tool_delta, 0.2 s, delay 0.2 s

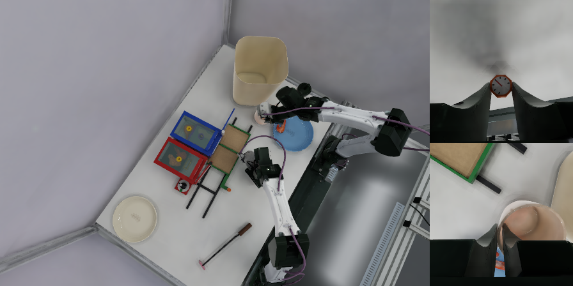R 239 906 273, -64 77 -4, -8 -1 100, 5. L 214 954 -4, 1 100 1, 81 -1 59, 30. Camera 986, 0 98 18, 100 0 0

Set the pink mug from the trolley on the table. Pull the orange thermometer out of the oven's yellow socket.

R498499501501499500495 L489502512502495500470
